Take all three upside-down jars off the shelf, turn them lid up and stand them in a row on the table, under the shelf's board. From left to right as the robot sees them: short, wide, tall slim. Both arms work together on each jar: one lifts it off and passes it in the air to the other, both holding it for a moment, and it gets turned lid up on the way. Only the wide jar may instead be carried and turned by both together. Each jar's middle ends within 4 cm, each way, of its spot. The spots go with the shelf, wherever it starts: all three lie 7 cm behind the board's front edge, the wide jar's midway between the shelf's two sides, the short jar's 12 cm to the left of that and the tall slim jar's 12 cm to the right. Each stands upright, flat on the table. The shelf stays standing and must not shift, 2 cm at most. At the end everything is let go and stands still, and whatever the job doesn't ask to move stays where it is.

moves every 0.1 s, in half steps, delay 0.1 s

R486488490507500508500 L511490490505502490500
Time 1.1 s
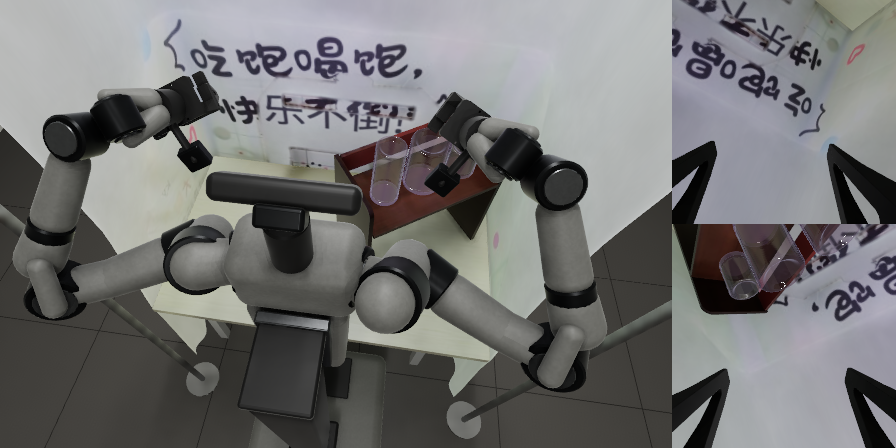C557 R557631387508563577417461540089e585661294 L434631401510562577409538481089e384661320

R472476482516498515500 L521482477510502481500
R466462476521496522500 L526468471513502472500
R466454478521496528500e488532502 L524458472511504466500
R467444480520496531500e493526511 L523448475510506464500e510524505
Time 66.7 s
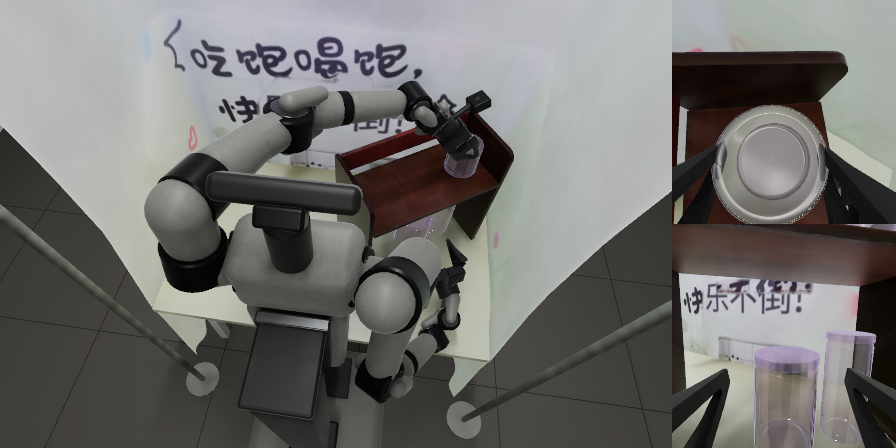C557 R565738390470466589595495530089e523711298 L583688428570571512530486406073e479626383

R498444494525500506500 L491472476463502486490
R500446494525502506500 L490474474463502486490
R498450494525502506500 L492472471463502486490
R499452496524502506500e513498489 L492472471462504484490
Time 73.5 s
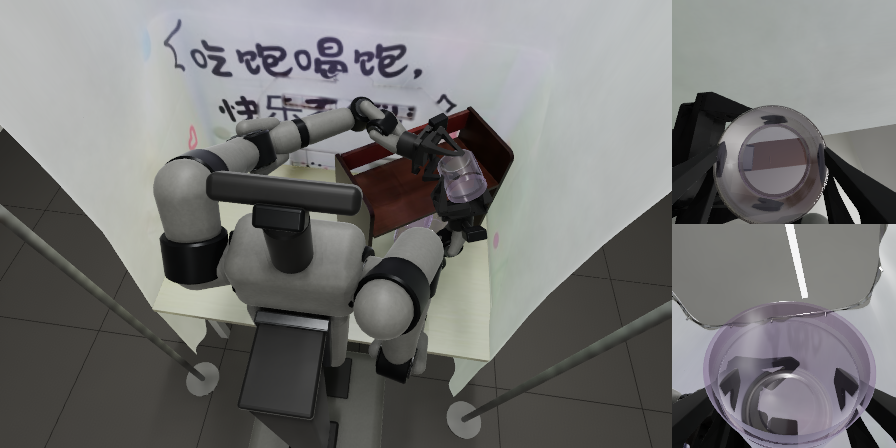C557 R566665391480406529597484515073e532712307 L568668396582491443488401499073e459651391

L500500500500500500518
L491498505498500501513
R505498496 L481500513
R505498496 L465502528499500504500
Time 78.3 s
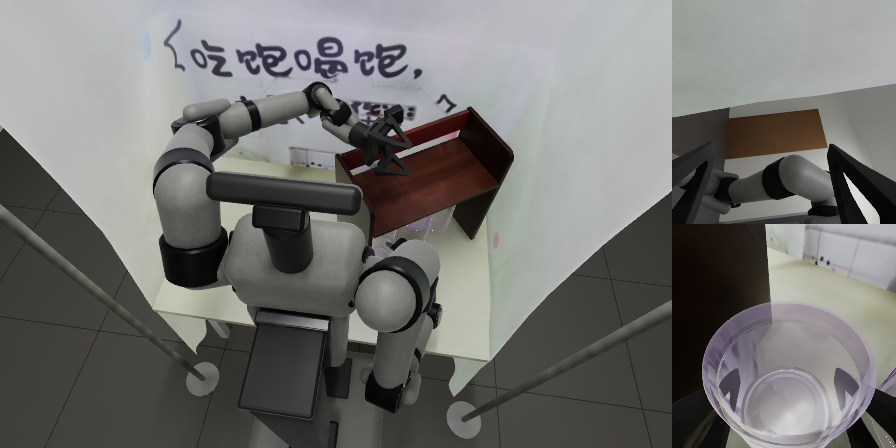C557 R530765399433529568571500570072e527710293 L540664397579494439488401494089e435641391

R495504508500498500490 L499498498501500497500
R498508507
R498510505500498500490 L500498500504500499500
R495510504
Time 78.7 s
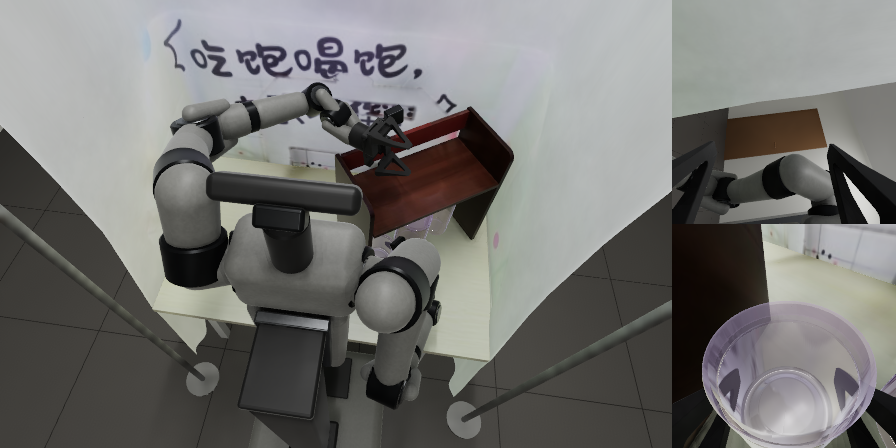C557 R530767400432530567571502570072e527710295 L540664396579493439487401494089e435641391

R495504504
R497500503
R497496503
R497496503
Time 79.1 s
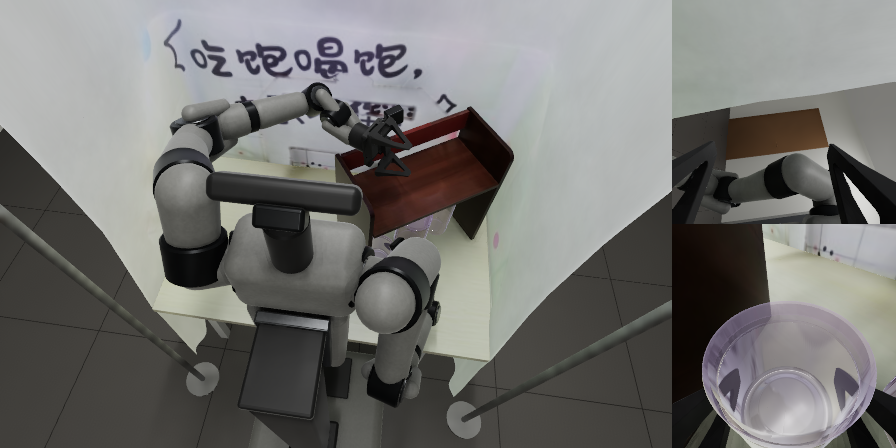C557 R530768400432530567571502571072e527711296 L540664396579494438487401493089e435641391

R495496504
R497496503
R497498503
hold
hold
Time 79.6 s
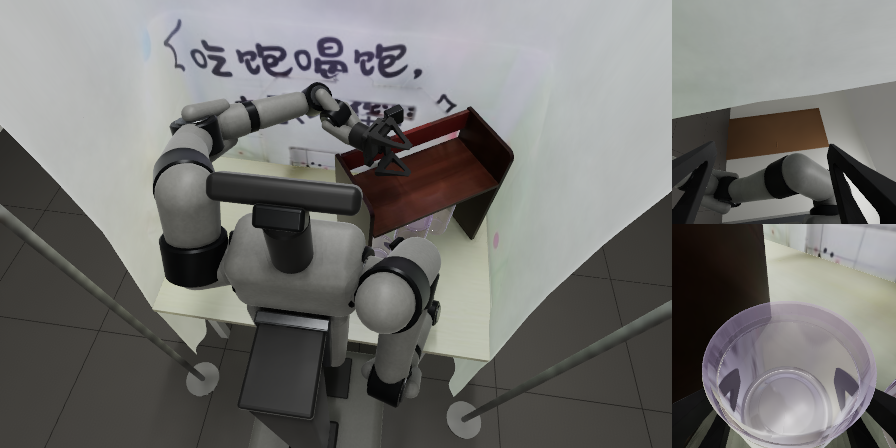C557 R529768400432530567570501571072e528711296 L540664396579494438487401493089e435641391

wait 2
R500504500
R500508500
R500510500
R501508502
R500512500
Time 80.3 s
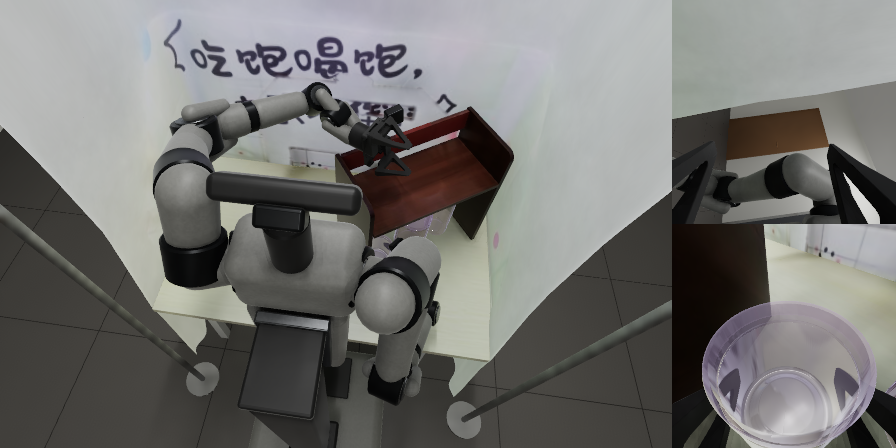C557 R529769400432530567570500571072e528711297 L540664396579494439486401493089e435641391

R499516498
R500500500500500500490
R500500500
hold
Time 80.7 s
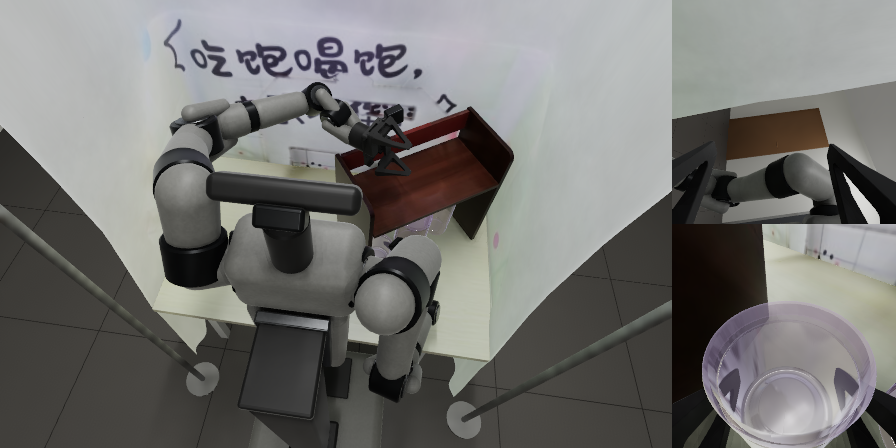C557 R529769401432529567570499572072e528711298 L540664396579494439486401493089e435641391

hold
hold
R499502498500500500518
R499502498500500500518
R505496492498500501513
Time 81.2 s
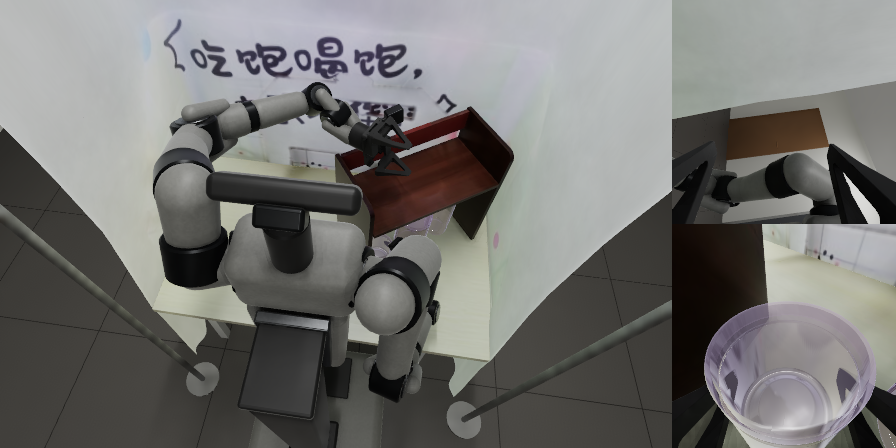C557 R529769401432529567570499572082e528711298 L540664396579493439486401493089e435641391

R512490485
R520484473498498501500
R532482465496498501500
R542482457
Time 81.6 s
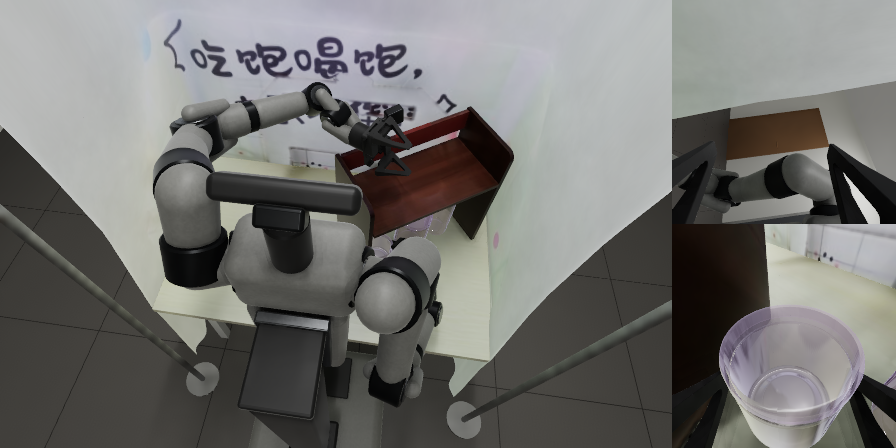C557 R532767399431529567569500572089e528710295 L540664396579494439486401493089e435641391

R543482454
R526492467
R522488473500502500500
R525482474
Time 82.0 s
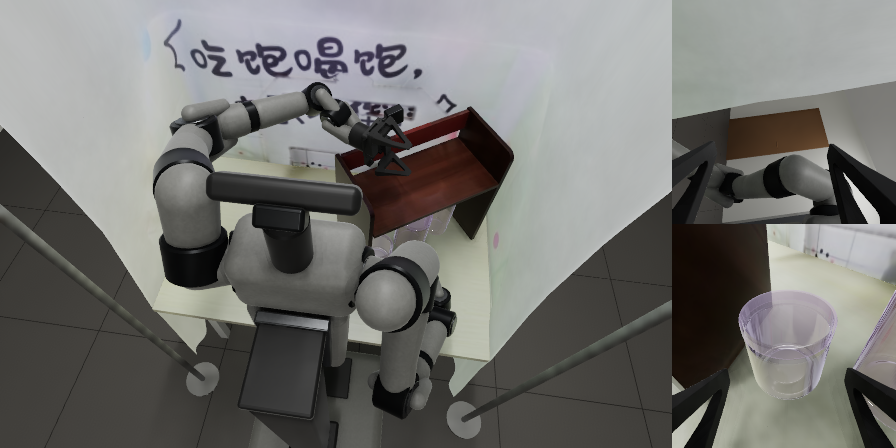C557 R539764392431530566570500572089e530709290 L540664396579494439486401493089e435641391

R528484471
R519488476
R515488482
R513488484501502502500
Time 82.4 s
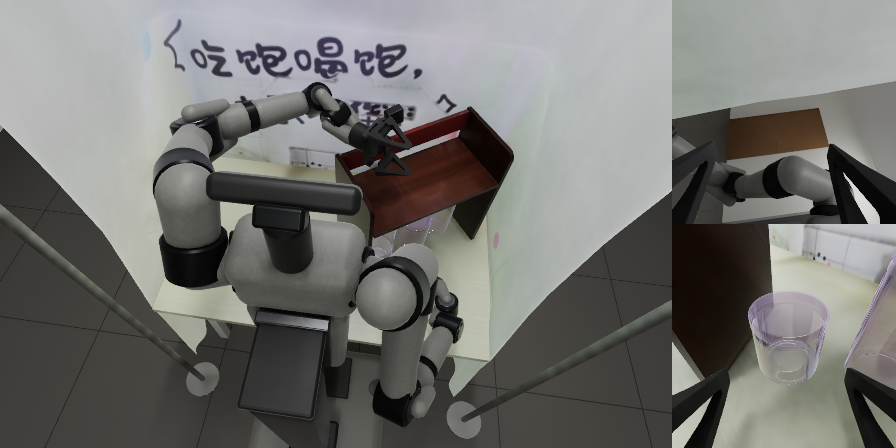C557 R543761387432529567570500571089e530708287 L540664396579494439486401493089e435641391

R512488485e487500494
R510490486e486500497
R509490490
R509490490
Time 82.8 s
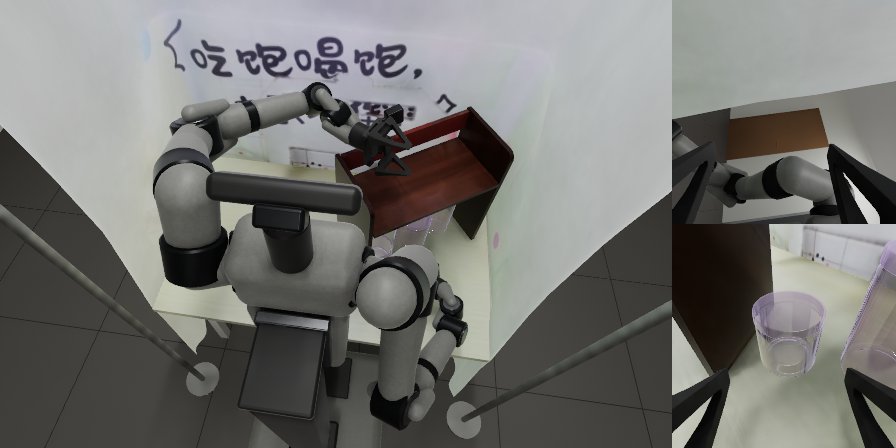C557 R545759385432529567570500571089e529707286 L540664396579494439486401493089e435641391

R511490490
R506494493
R501496497
R501498497
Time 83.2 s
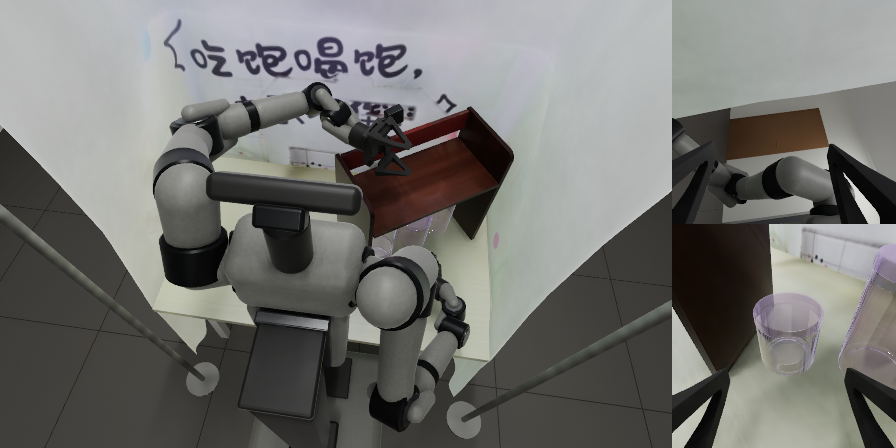C557 R546758384432529568571500571089e529707285 L540664396579494439486401493089e435641391

R501498497
R503498497
R501498497
hold
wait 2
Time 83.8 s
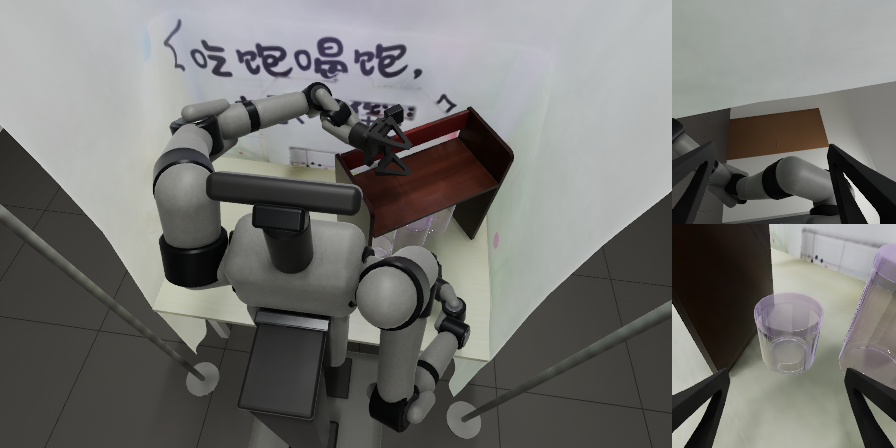C557 R546758384432529568571501571089e529707285 L540664396579494439486401493089e435641391

hold
hold
hold
hold
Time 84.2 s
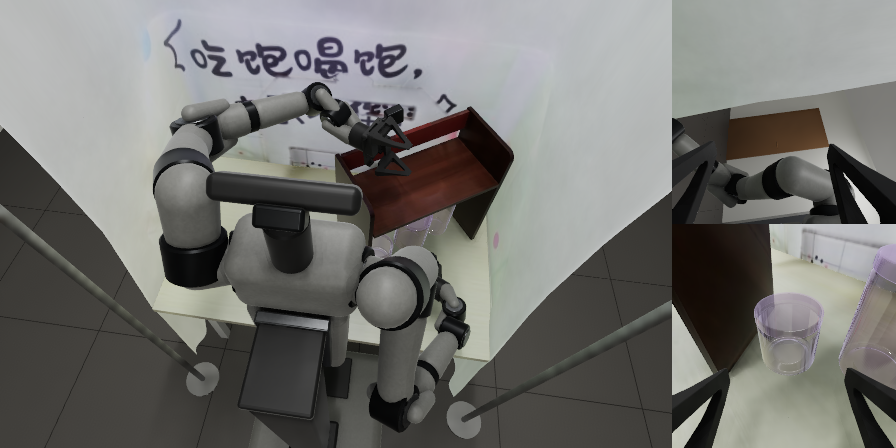C557 R546758384432529568571501571089e529707285 L540664396579493439486401493089e435641391

hold
hold
hold
hold
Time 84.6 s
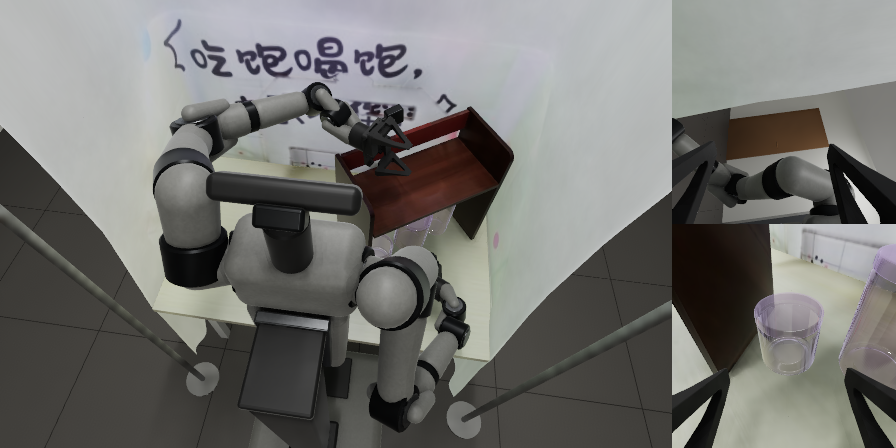C557 R546758384432529568571501571089e529707285 L540664396579493439486401493089e435641391

hold
hold
hold
hold
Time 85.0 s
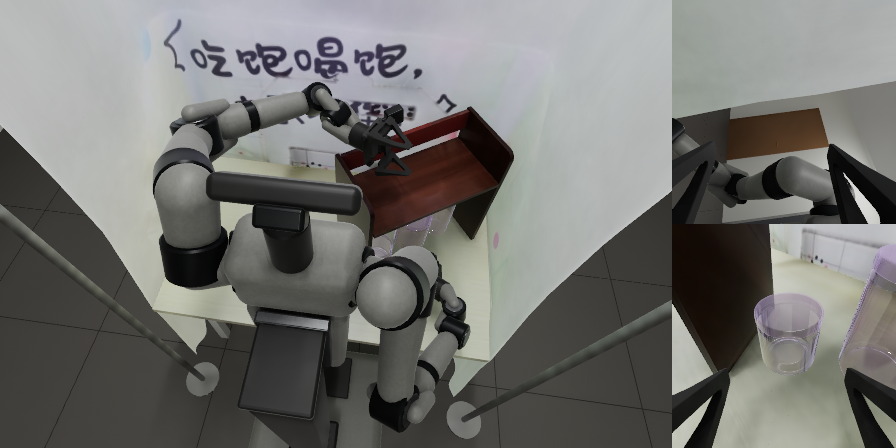C557 R546758384432529568571501571089e529707285 L540664396579494439486401493089e435641391

done
